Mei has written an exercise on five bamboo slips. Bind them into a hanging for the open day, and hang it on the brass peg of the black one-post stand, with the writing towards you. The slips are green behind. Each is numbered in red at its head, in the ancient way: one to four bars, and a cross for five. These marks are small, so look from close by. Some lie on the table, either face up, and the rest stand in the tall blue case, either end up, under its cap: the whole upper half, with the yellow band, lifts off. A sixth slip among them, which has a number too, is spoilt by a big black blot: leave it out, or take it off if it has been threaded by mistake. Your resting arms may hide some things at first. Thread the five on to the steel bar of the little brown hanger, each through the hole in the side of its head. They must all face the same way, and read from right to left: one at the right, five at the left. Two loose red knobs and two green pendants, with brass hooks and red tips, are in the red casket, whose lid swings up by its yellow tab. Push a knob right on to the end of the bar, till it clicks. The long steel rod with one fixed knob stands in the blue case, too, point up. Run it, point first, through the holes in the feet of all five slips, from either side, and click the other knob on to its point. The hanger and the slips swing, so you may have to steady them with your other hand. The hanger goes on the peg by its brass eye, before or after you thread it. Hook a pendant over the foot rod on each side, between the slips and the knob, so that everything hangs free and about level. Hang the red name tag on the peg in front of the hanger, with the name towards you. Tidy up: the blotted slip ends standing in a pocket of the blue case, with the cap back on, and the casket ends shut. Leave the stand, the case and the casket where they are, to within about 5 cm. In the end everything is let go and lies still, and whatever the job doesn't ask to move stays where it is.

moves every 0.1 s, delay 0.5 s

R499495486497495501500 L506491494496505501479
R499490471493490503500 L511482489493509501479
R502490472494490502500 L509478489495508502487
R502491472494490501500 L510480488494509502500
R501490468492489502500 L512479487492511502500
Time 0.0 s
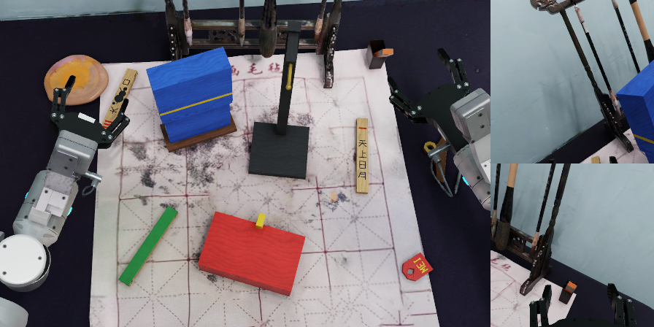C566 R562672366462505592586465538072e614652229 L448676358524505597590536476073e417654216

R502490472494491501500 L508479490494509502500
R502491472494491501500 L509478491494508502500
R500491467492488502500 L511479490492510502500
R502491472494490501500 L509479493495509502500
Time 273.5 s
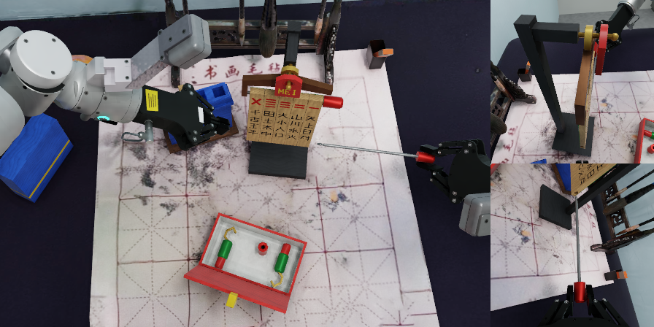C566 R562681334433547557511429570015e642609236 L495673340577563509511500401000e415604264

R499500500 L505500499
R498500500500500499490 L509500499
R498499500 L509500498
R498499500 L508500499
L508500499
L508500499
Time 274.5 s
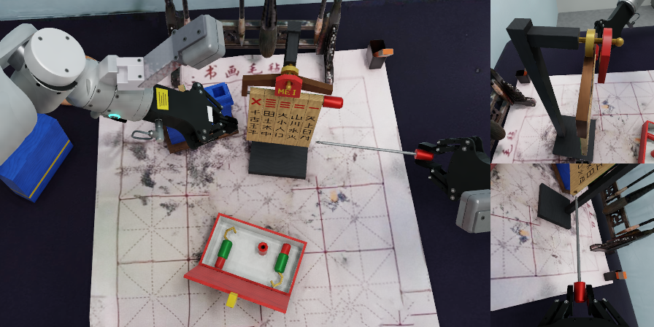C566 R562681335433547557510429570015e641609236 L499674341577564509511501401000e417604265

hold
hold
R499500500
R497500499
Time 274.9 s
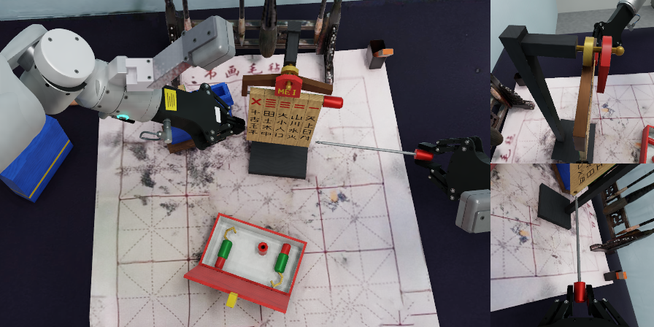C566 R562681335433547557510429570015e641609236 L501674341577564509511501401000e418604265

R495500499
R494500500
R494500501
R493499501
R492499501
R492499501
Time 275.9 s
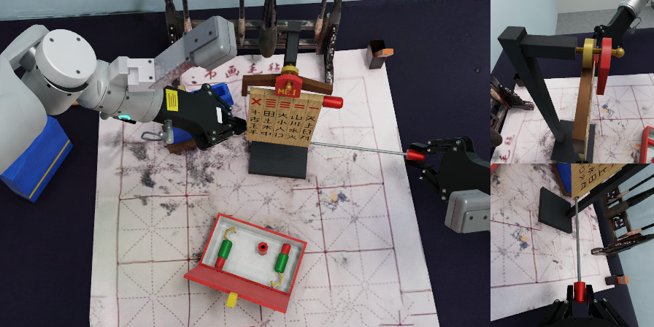C566 R559681335433548557510429570015e641610237 L501674340577564509511501401000e418604265

hold
R495500501
R489499501
R485498501
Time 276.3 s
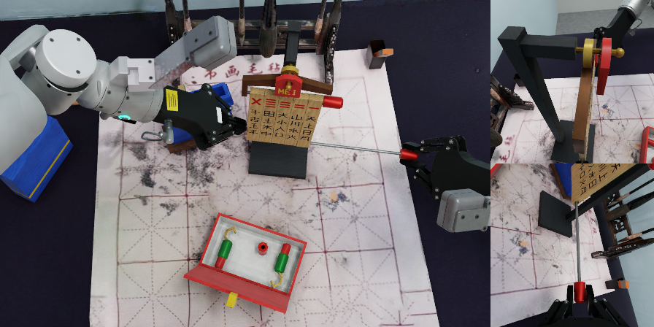C566 R557681335433547557510429570015e640610238 L501674340577564509511501401000e418604265

R485499501
R485499501500500500490
R485499501
R485499501
R485499501
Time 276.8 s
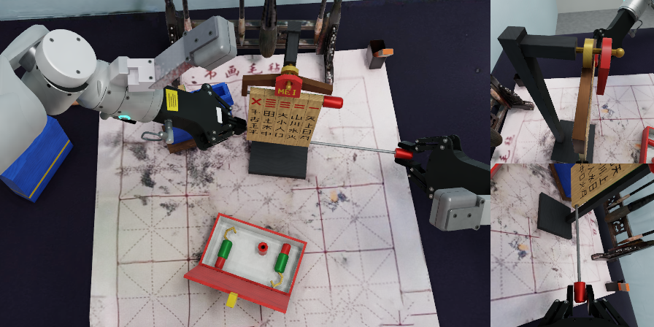C566 R554681336433548558510429570015e640611239 L501674340577564509511501401000e418604265

R484498501
R485498501
R485499501
R485499501
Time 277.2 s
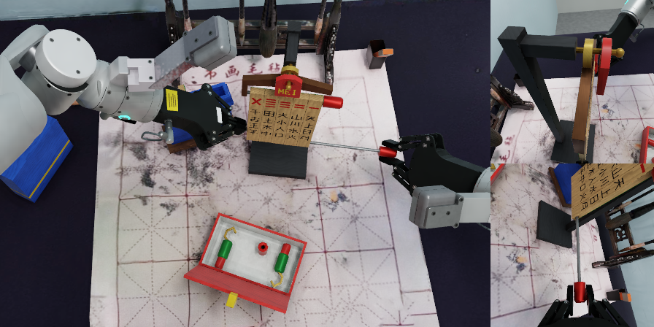C566 R548681336434548558510429570015e638613242 L501674340577564509511501401000e418604265

R484499501
R484499501
R483499501
R485498501
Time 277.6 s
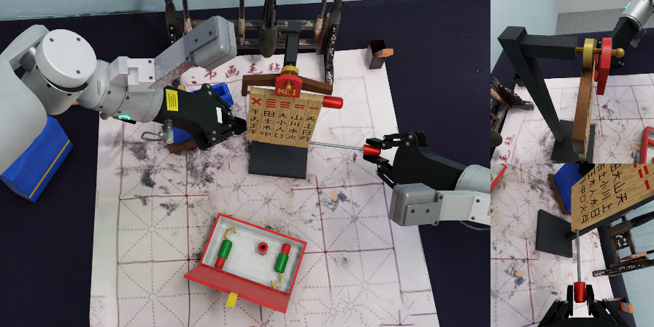C566 R543680337434548558510429570015e636614244 L501674340577564509511501401000e418604265

R487498501
R493499501
R494499501
R493500501
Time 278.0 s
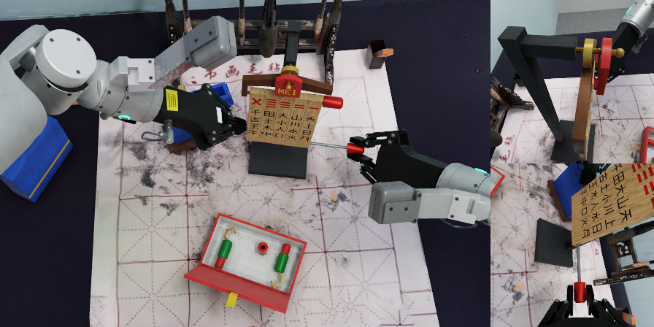C566 R537680337434548558510429570015e634616247 L501674340577564509511501401000e418604265

R492499501
R492499501
R493499501
R495499501
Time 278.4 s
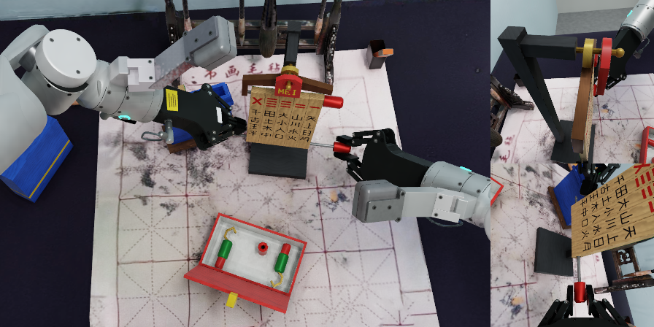C566 R533680337433548557510429570015e632618249 L501674340577564509511501401000e418604265

R498499501
hold
hold
hold
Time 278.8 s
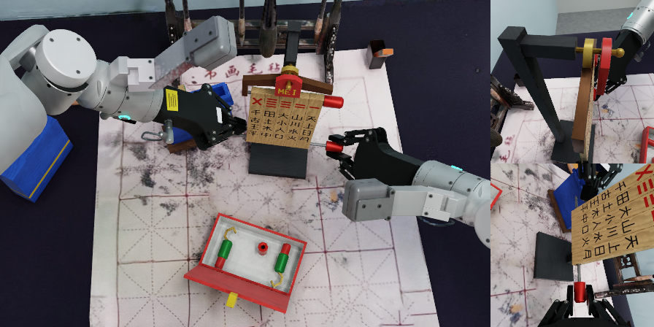C566 R530680338433548557510429570015e631619250 L501674340577564509511501401000e418604265

L488495502
L477491503
L475491502505505503523
L482494497510510505523
L493499492511512506517
L499503489511513506500
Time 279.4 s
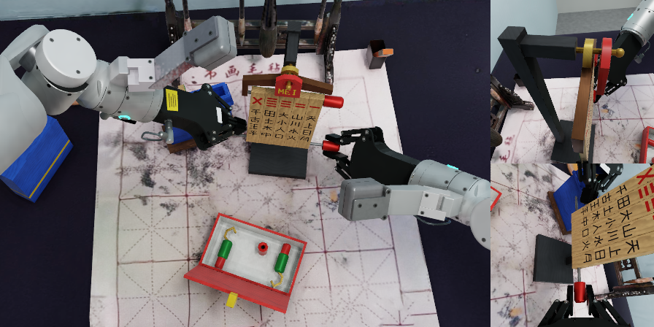C566 R529680338433548557510429570015e631619251 L501673340577564508510500401000e418604265

L503504489511514506500
L502505489511514506500
L502505489511514506500
L503505489511514506500
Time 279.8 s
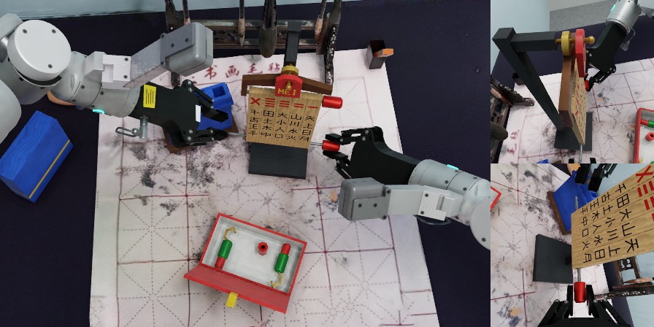C566 R529680338433548557510429570015e631619251 L494671339574567506500509400021e415601264

L503504489511514506500
L503504488511514506500
L503505488512514506500
L503505488511514506500
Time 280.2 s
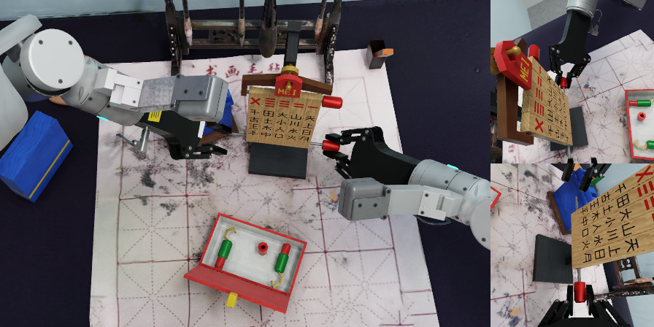C566 R529680338433548557510429570015e631619251 L494674334568573503479524405022e415599264

L502505488511514506500
L502504489511514506500e498499498
L503504488511514506500e497499498
L504504489511514506500
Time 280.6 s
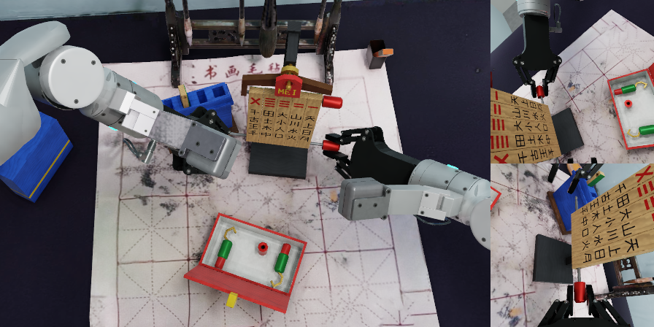C566 R529680338433548557510429570015e631619251 L496676330562579502458536417022e415596264

L503505488511514506500
L503505488511514506500
L502505487510514506500
L502505488510514506500
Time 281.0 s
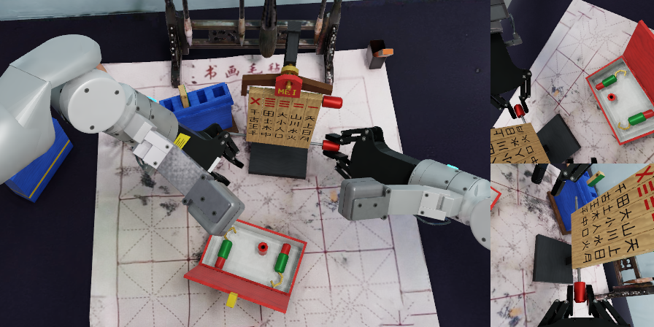C566 R529680338433548557510429570015e631619251 L497679325554584504438543434022e414594263

L503505488511514506500
L503505488511514506500
L503505488511514506500
L503505488511514506500
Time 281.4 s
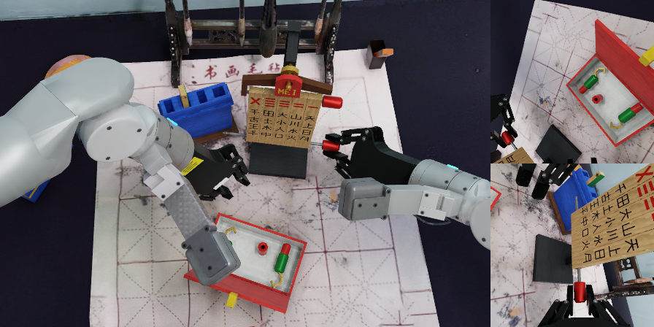C566 R529680338433548557510429570015e631619251 L498681320547588507422545456022e414592263

L503505488511514506500
L503505488510514506500
L503505488510514506500
L503505488511514506500e500501500
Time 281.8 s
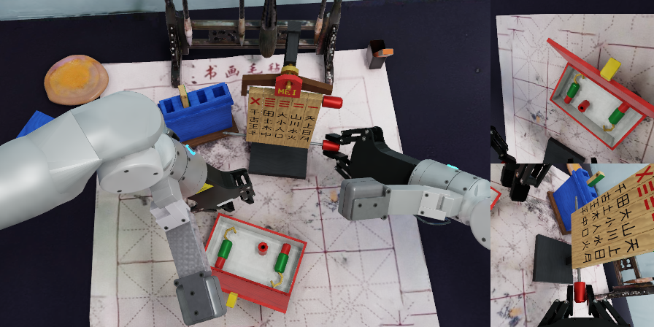C566 R529680338433548557510429570015e631619251 L500684316541590513412542481022e414590263

L503506488511513506500e501502501
L503507487510513506500
L502507487510514507500
L503506488511514507500
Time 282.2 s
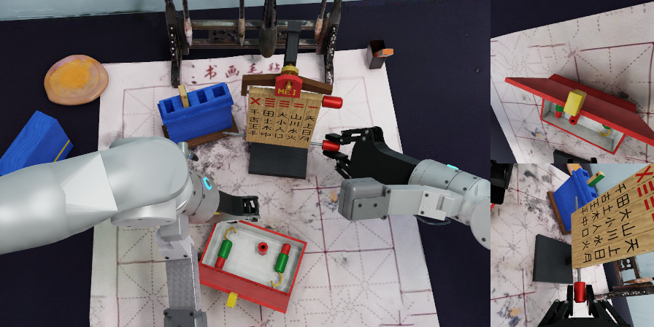C566 R529680338433548557510429570015e631619251 L501686311535591520406535506022e415589263

L503505489510513506500
L502505489508511505500
L501504492507508504500
L500502496504504502500
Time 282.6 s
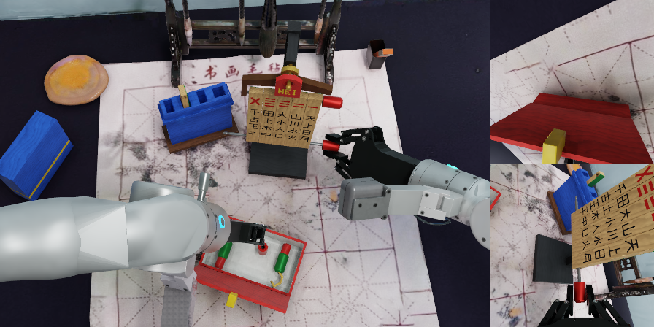C566 R529680338433548557510429570015e631619251 L502689307532591528407523530022e415589264

L500502496503504502500e498505500
L500502496505507503500e499506500
L501504493505508504500
L499504494505506504500
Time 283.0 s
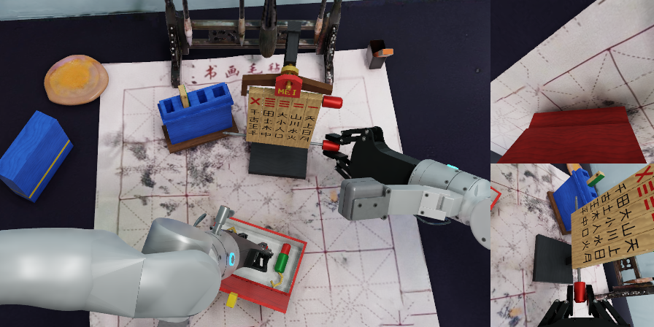C566 R529680338433548557510429570015e631619251 L504691303530589535413510548022e417588265

L500503496503503502500
L499501498
hold
hold
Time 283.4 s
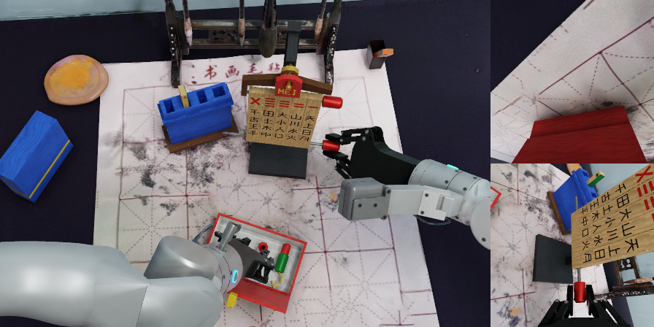C566 R529680338433548557510429570015e631619251 L504691302530587539417503556022e418589265

L499500501
hold
hold
hold
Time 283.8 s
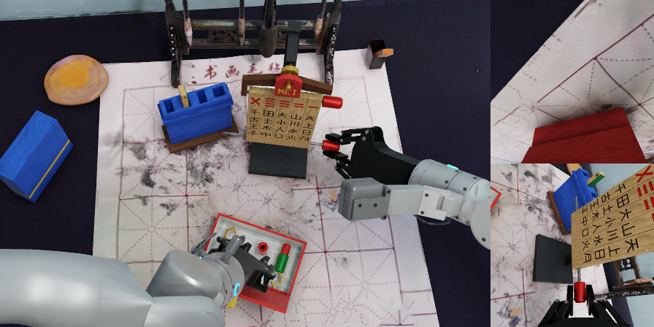C566 R529680338433548557510429570015e631619251 L505692300529587540419500559022e419589266

L501507504
L503512506
L504514505
L503511504
L502509504e499512500
L502507503e498512499
L502507503
L502507503
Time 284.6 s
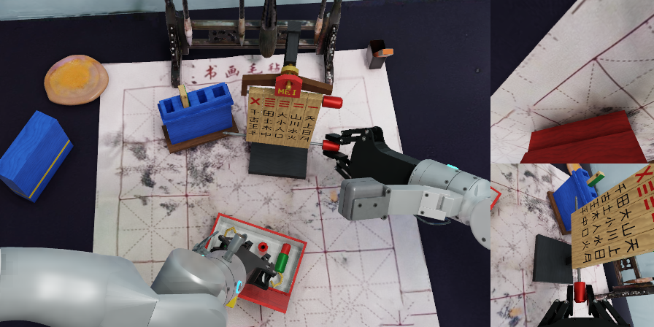C566 R529680338433548557510429570015e631619251 L505695302529587541419499559022e420591267

L503507503
L502505502
L501502501
hold
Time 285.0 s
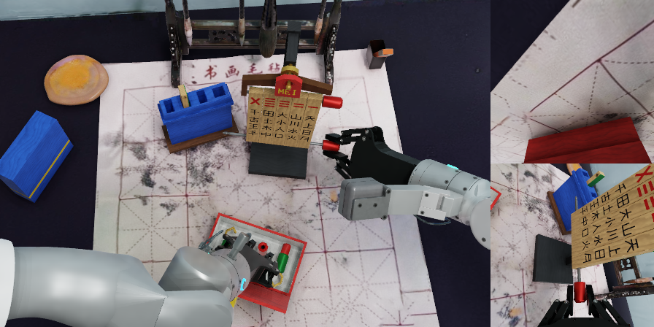C566 R529680338433548557510429570015e631619251 L506698303529587541419499559022e421595268

L500500500499500499478
L500500500499500499478
L499501501500500500487
L499501501500500500487
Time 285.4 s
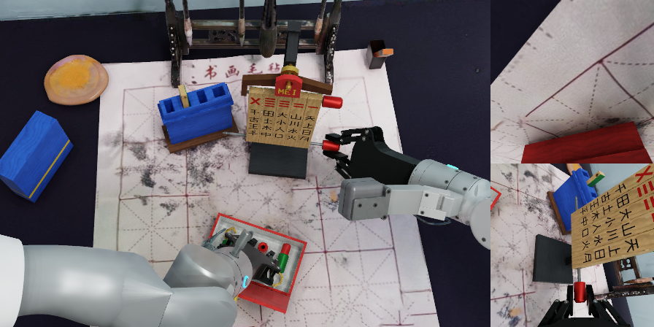C566 R529680338433548557510429570015e631619251 L507700304529587541419499559022e422596268

L499500500500500500487
hold
hold
hold
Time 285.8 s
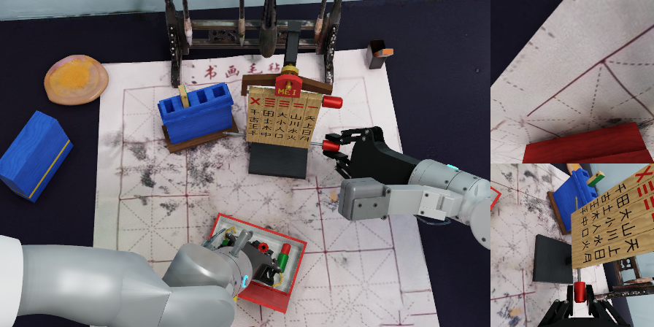C566 R529680338433548557510429570015e631619251 L507700304530587540419500559014e422596268

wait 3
L500484501
L500467500
L492462502497496498490
L483468501494493496490
L475482502491489494490
L472494501489487493490
L474500501488487493490
L479501502488487494490
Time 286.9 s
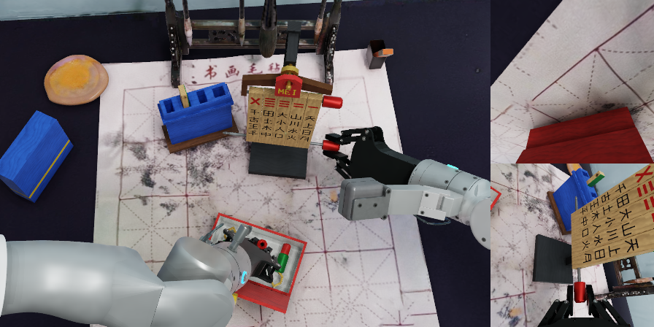C566 R529680338433548557510429570015e631619251 L506693303529588539419501558014e419592266

L482501502488487494490
L485501502488487493490e486508487
L486503502488486493490e488510488
L487504501488486493490
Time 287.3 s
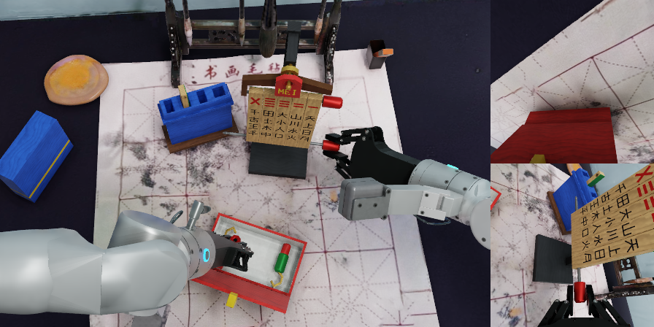C566 R529680338433548557510429570015e631619251 L496687302532590530411517543014e409589259

L488503500488487493490
L488503500488487493490
L489504501488487494490
L489504501487487494490
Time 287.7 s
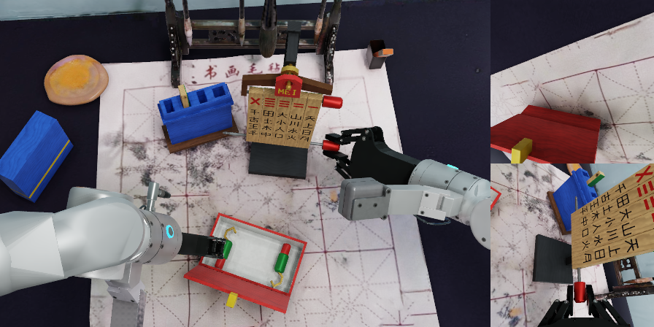C566 R529680338433548557510429570015e631619251 L489688302536591520408531522014e403591253

L490504501488487493490
L489504502488486493490
L490504500487487494490
L489504501488487494490
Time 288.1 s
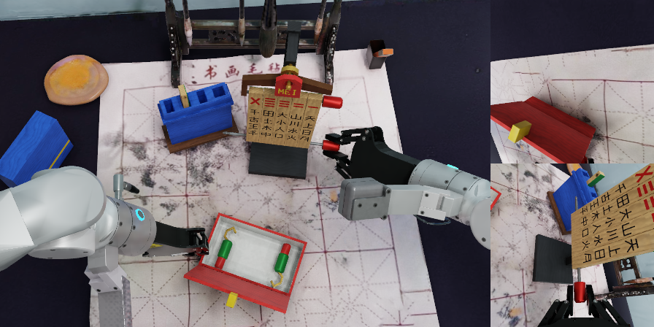C566 R529680338433548557510429570015e631619251 L485689301542590511410543497014e400593249

L490504500488487494490
L490505500487487494490
L491505500487487494490
L490505500488487494490
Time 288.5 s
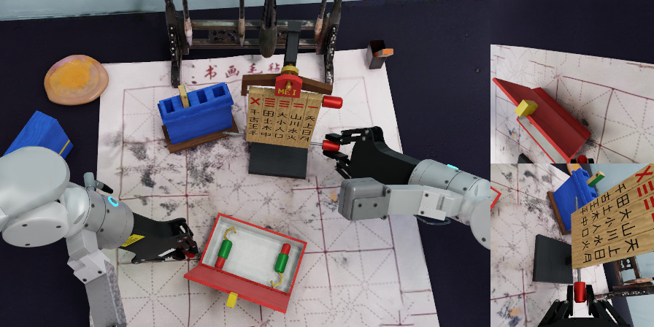C566 R529680338433548557510429570015e631619251 L481691301551586503418549471014e399595247

L491504500488487493490
L492504500487487493490
L492505500487487494490
L492505500488487494490
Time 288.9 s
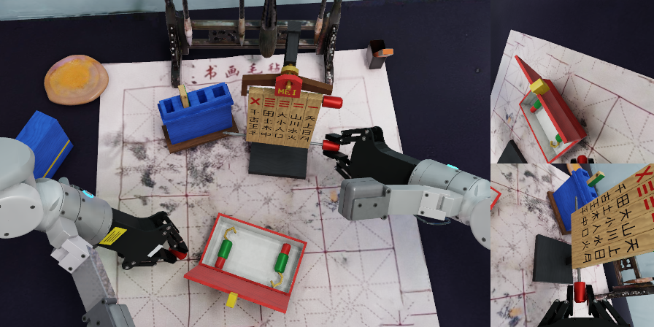C566 R529680338433548557510429570015e631619251 L478691300559581498431549448014e398597246

L492505499488487494490e496510493
L492505499487487494490
L492504500487487494490
L492504501488487494490
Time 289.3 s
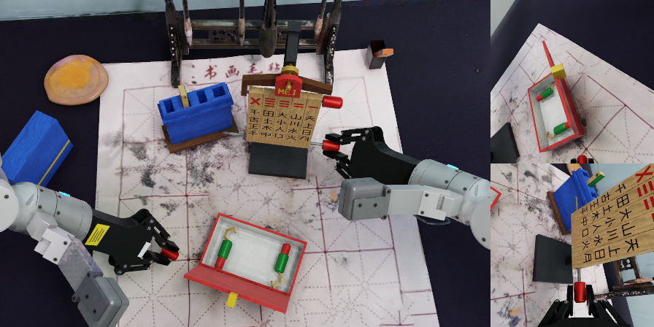C566 R529680338433548557510429570015e631619251 L475692300568573496448544427014e397600245

L492504501488486494490
L492505499487487494490
L492505499487487494490
L492506500487487494490
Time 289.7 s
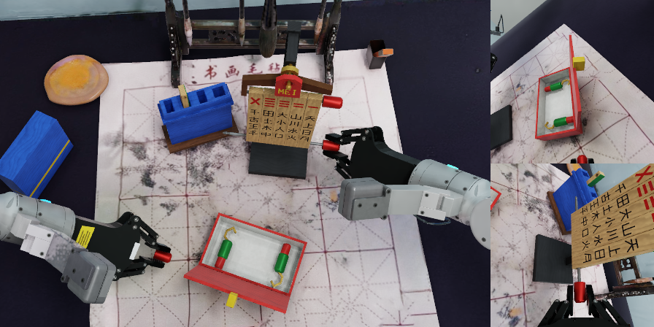C566 R529680338433548557510429570015e631619251 L473693300576565497467533412014e396603243

L492506499487487494490
L492505499487487494490
L494503499493493497490
L497503500
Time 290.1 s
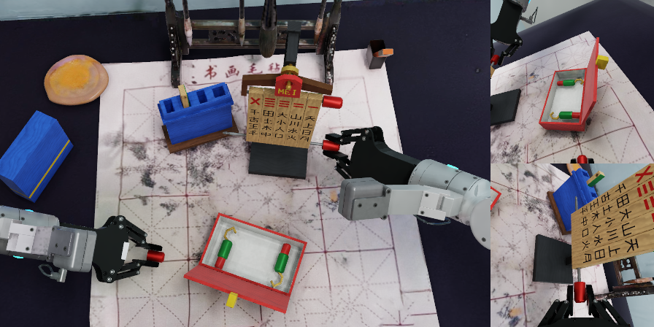C566 R529680338433548557510429570015e631619251 L470694300582557501488519403014e395605241

hold
hold
hold
hold
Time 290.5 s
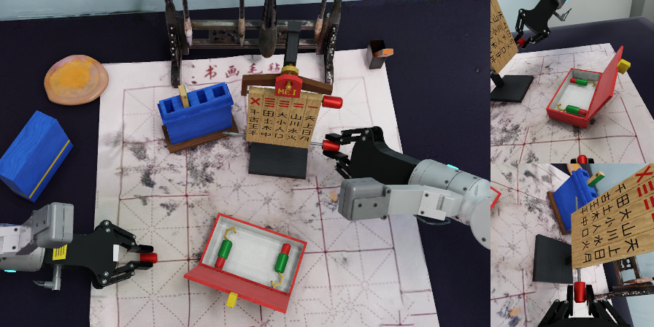C566 R529680338433548557510429570015e631619251 L468695300587550506506502400014e394608239

L501505501
L501508500
L501509500
L500508500
L500507500
L500507500
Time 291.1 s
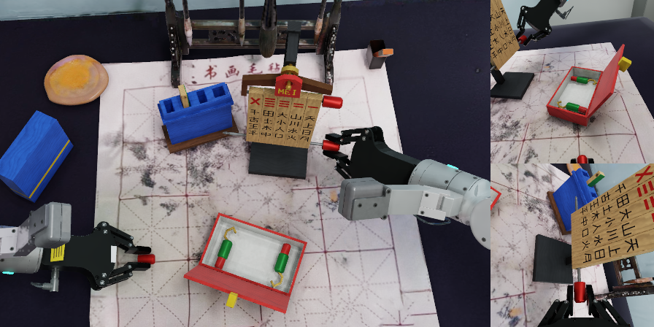C566 R529680338433548557510429570015e631619251 L467696300586550507507501400014e394608239

L501508500
L501506500
L500503499
hold
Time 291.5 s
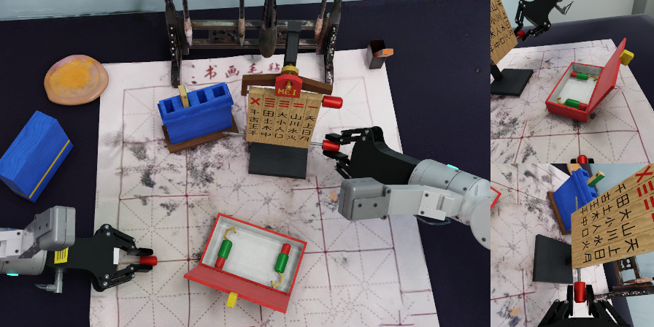C566 R529680338433548557510429570015e631619251 L467699300586550507507501400014e396610240

L500500500500499500514
L500500500500499500510
L499500499499500500507
hold
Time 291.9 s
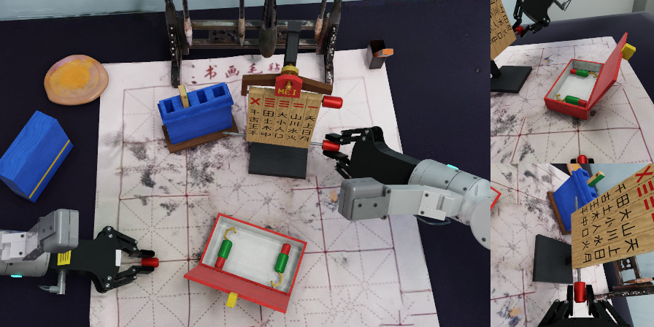C566 R529680338433548557510429570015e631619251 L467702300586550507507501400014e396611241

hold
hold
hold
hold
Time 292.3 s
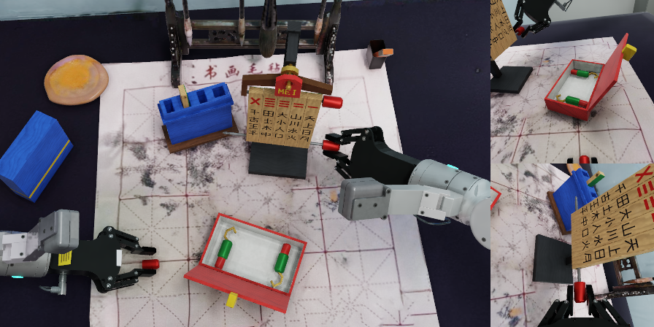C566 R529680338433548557510429570015e631619251 L468702300587550507507501400023e396611241

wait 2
L485491500500500502500
L470483499500500504500
L476486501501499511500
L492494501500499517500
L504493501500501518500
L505494502500501518500
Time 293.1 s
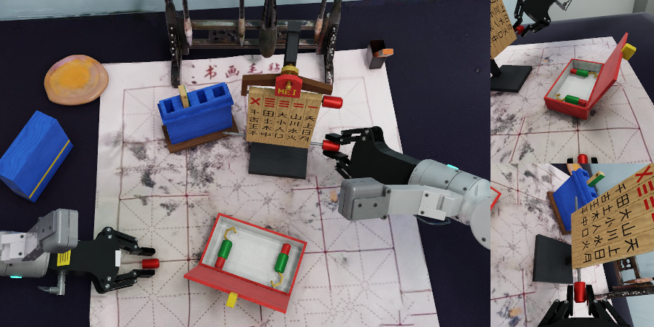C566 R529680338433548557510429570015e631619251 L467701299586550506507500400023e396610240

L506494502500500518500
L506494501500500518500
L508494500500501518500
L508495500500502519500
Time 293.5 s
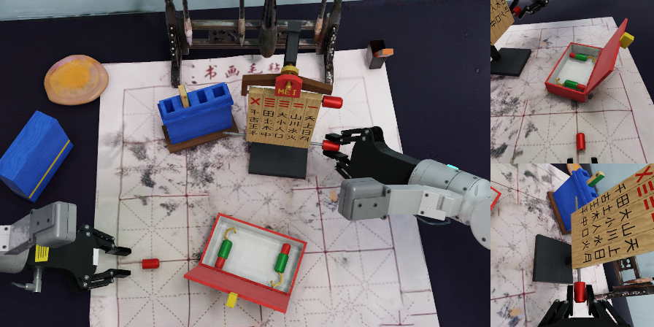C566 R529680338433548557510429570015e631619251 L459699299575566506508500400023e392603236

L508496500500502519500e510494517
L508496501500502518500e513496520
L510495500500501517500
L510495500500501518500
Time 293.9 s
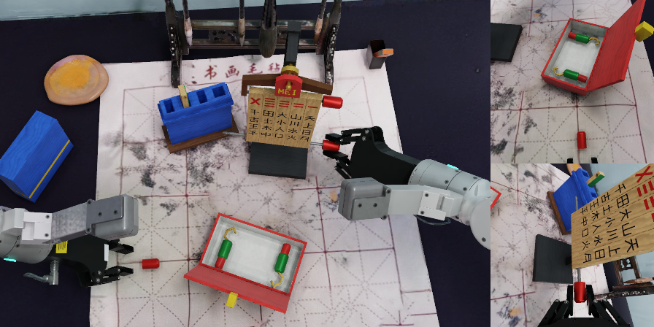C566 R529680338433548557510429570015e631619251 L460698299553585504509500400023e393597237

L511495501500502514500
L511495502500502509500
L509496502500501507500
L508496502500500507500
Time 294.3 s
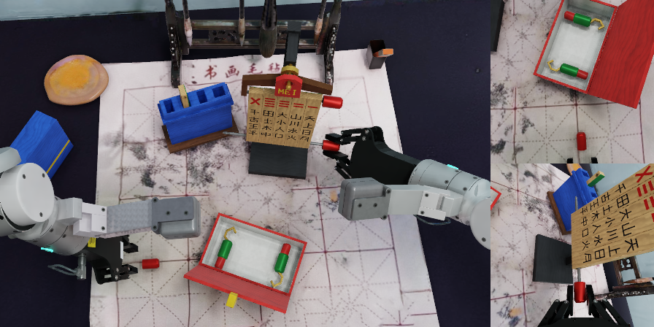C566 R529680338433548557510429570015e631619251 L461697299527596502508500400023e397594245

L508497501500500507500
L506498501500501504500
L503498502
L500499502
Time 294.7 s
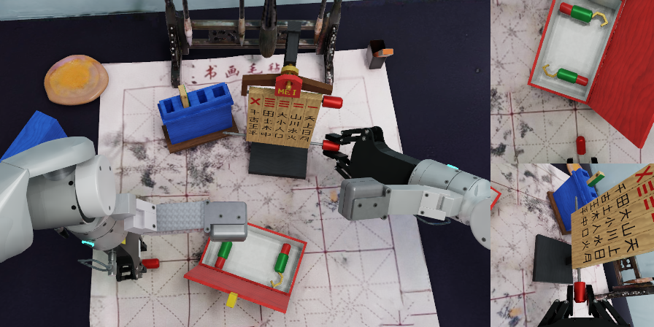C566 R529680338433548557510429570015e631619251 L465696299508600501507500400023e404592254

hold
hold
hold
L501508500
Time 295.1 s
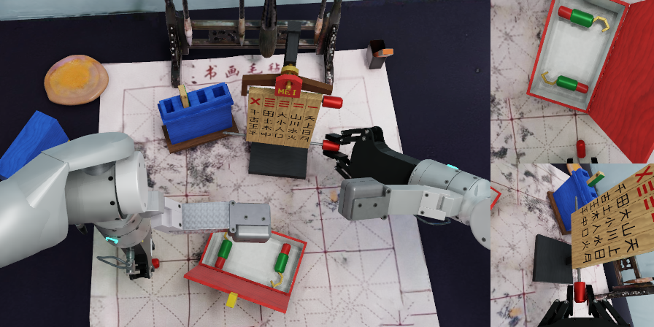C566 R529680338433548557510429570015e631619251 L467695300501600500507500400023e409591259

L501514500
L501515498
L501512498
L501510499
L500508499500501500500
L500508499
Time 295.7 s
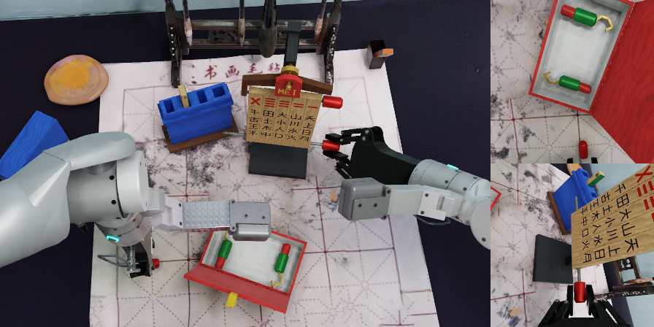C566 R529680338433548557510429570015e631619251 L467696300501600500507500400023e409591259

L501508499
L501508500e505499504
L500506500e504497503
L499502501
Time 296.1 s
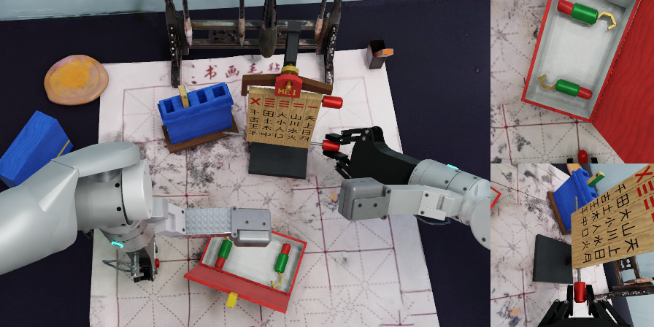C566 R529680338433548557510429570015e631619251 L467701300500600500506500400023e410594260

hold
L500501500501500500477
L500501500501500500477
L500500498500500500487
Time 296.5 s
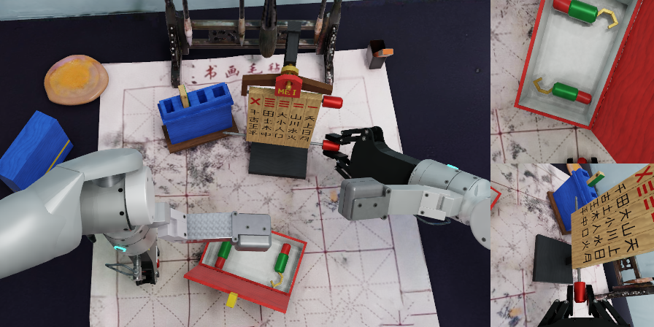C566 R529680338433548557510429570015e631619251 L467704300501600500506500400023e411595261

L500500499499500500487
L500500499499500500487
hold
hold
